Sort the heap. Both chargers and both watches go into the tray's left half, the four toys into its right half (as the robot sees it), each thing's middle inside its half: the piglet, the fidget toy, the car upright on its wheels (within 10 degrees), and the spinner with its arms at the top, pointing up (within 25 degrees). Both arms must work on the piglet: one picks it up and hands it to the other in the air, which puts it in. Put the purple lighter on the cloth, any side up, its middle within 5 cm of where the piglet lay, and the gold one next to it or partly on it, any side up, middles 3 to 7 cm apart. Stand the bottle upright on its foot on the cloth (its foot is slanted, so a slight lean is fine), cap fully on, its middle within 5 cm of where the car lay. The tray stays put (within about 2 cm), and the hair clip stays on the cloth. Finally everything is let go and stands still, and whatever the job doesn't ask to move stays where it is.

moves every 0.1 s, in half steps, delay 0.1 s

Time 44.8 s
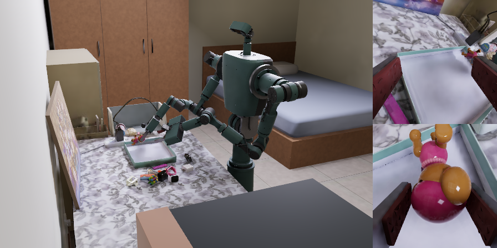C520 R436706739441577476494525597042e511679815 L463677683418545535514457589057e586683653

R502528501
R500522500
R500518500
R500508500500500500518
R500502500500500500518
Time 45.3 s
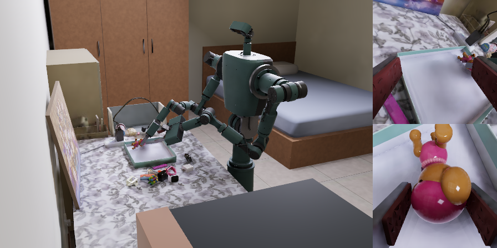C520 R436712739441577476494525597045e512680816 L463677683418545535514457589057e586683653

R499500502500500500511
hold
hold
hold
R504490501
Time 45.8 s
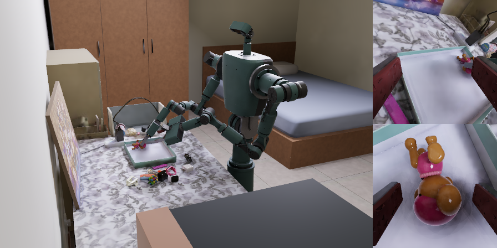C520 R436712739441577477494525597059e512680817 L463677683418545535514457589057e586683653

R508478503
R509474503
R509472503
R509472503
R508474503
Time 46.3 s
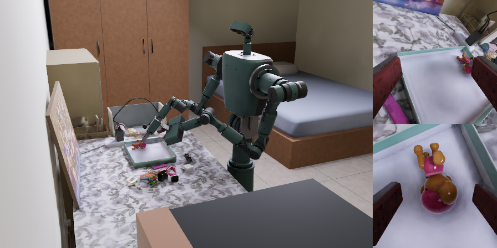C520 R438706740441577477494525597059e512680816 L463677683418545535514457589057e586683653

R508474503
R509474503
R509472503
R508472503
R504484501
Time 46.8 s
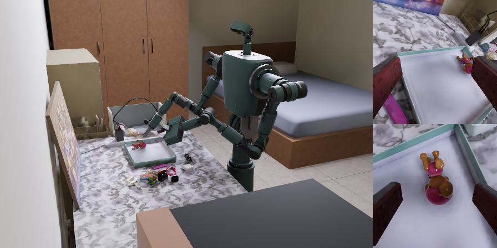C520 R440699741441577477494525597059e511679816 L463677683418545535514457589057e586683653

R502496501
hold
hold
L501506509501502496500e496498499
L502520529505504487500e483494500
L508538554508508473500e464486504
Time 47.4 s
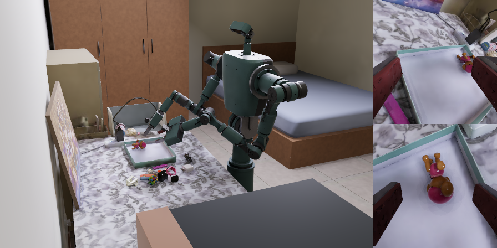C520 R440698741441577477494525597059e511679815 L463679684419547536513455588057e584682653

L515550574506510460500e447476506
L529558583504512448500e431468507
L545558581501512441500e425458506
L562552568494508436500e421450507
L576544549485506432500e422444509
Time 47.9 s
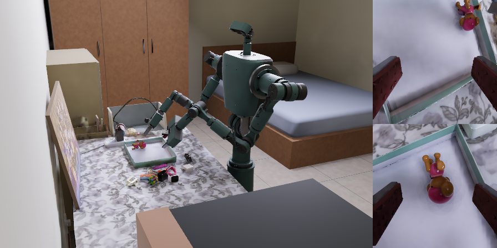C520 R440698741441577477494525597059e511679815 L472694703451576543498449586057e570675654

L583530524476502433500e425438513
L585512500469498439500e432436511
L583498482466498447500e443440511
L573486470465496455500e452444510
L557478466468496465500e462450511
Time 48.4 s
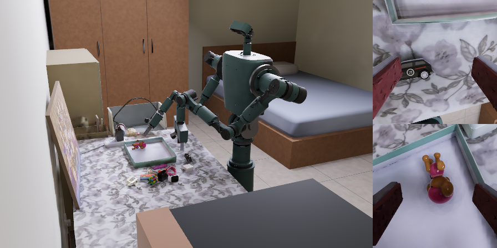C520 R440698741441577477494525597059e511679815 L495700705502598521474480595057e553660657

L541478470473496475500e471460509
L524484481484498486500e483476505
L509492493493500495500e495492502
hold
hold
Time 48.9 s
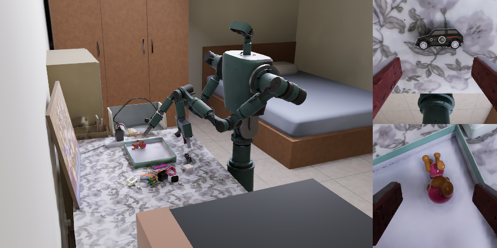C520 R440698741441577477494525597059e511679815 L502697700517598505470500595057e547652659

hold
hold
L500512500500500500529
L502524501500500500529
L502528501500498500516
L502528501
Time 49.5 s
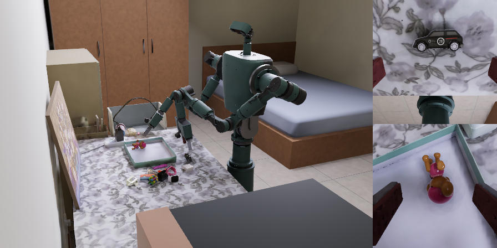C520 R440698741441577477494525597059e511679815 L502699700517598505470500595086e548653659

L504528501
L504528501
L502518501
L502518501e514510509
L502524501502498501500e515512510
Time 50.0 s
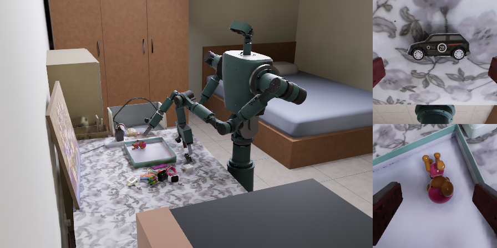C520 R440698741441577477494525597059e511679815 L503705700517598505469501595086e550656658

L504528501
L504528500
L502516501
L502516501
L502520501
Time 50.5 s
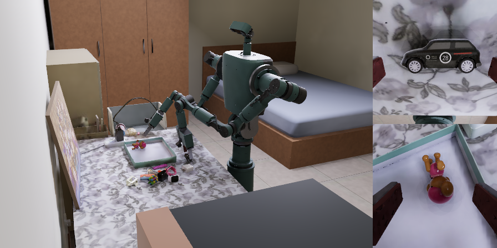C520 R440698741441577477494525597059e511679815 L503711700517598506468500595086e552658659

L502518501
L502518501e508504512
L502518501e508504512
L504518501
L500510500
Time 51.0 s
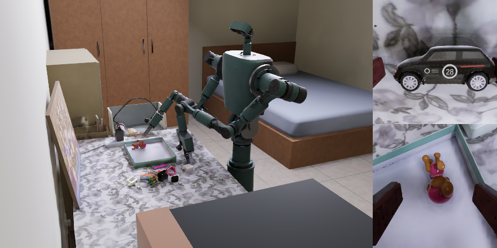C520 R440698741441577477494525597059e511679815 L504716700517598506468500595086e554660659

L500508500
L499510502
L499506502500500500473
L500502500500500500473
L500500500500500500485
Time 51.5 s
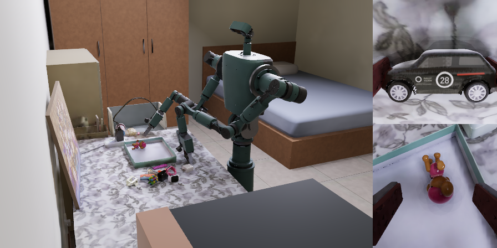C520 R440698741441577477494525597059e511679815 L504718700517598506468500595075e554660659

L500500500500500500485
L500500500500500500485
L500488500
L500476500
L500472500
L500472500
L500484500
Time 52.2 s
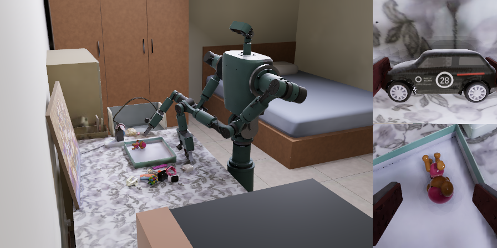C520 R440698741441577477494525597059e511679815 L504714700517598505469500595075e554660660

L500496500e503498510
hold
hold
hold
hold
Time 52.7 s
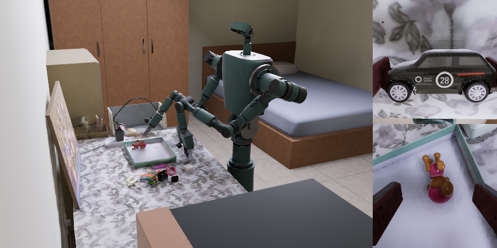C520 R440698741441577477494525597059e511679815 L504713700517598506468500595075e554660660

L493496502503502503490e501502498
L478492502513510511490e503510486
L458482504523520524490e507522469
L442468500532528535490e512532455
L437452496533534544490e518536447
L440438489531536550490e519536443
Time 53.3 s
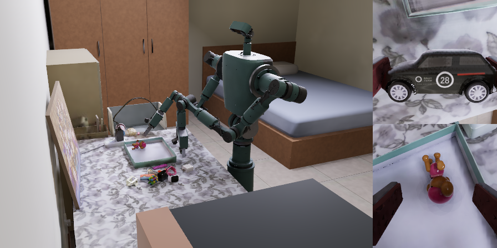C520 R440698741441577477494525597059e511679815 L494706701499597523489477597075e556664654

L448426485527534553490e522534442
L461426484520530550490e519528447
L476438485513524541490e517520459
L489460490508514524490e512512474
L497484497504504508490e503504491
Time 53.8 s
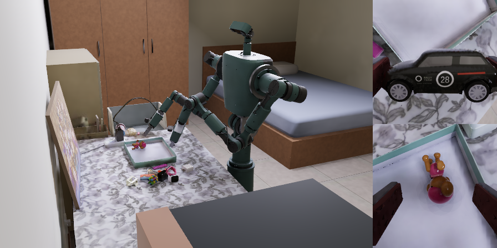C520 R440698741441577477494525597059e511679815 L483689698470584545528462588075e560671642

hold
hold
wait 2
L498502499501502503490e503502497
L493504502503508510490e510508491
L485508505506512517490e517514483
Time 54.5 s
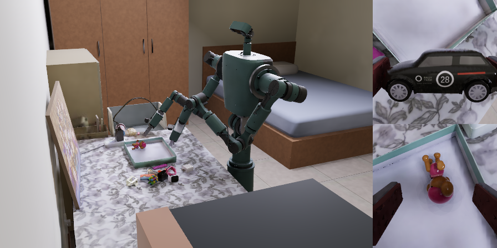C520 R440698741441577477494525597059e511679815 L483688698468582547532462587075e561672640

L481510506510516525490e526522476
L478510502510520531490e534526472
L477506498510520538490e540526468
L477502494507518543490e544528463
L477500487506516547490e549526460
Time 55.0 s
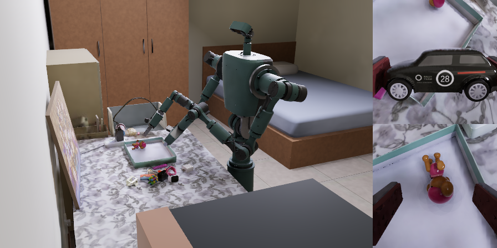C520 R440698741441577477494525597059e511679815 L477689699456567560556469577075e569677633

L479496482504514546490e548524462
L482494474500510545490e548520462
L485490471499508544490e547518464
L490488471498504540490e543514469
L493488472498502533490e538512473
